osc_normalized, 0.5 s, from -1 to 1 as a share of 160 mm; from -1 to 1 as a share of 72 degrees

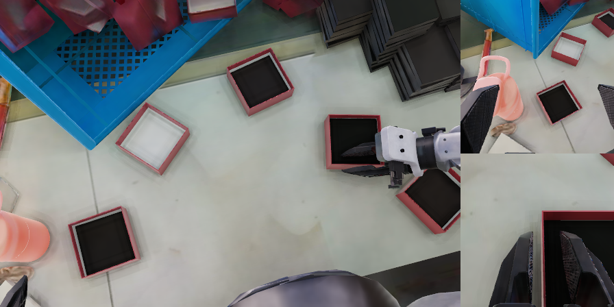R 230 -193 36, 21 81 -54, 97 -25 1, 21. L 163 281 265, 76 -30 -58, -35 -93 1, 82. Camera 111 34 714, 26 -6 -96, -23 -97 0

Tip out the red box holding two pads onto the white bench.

[-0.004, 0.008, 0.004, 0.003, -0.001, 0.003, 1.00, 0.000, 0.000, 0.000, 0.000, 0.000, 0.000, -1.00]
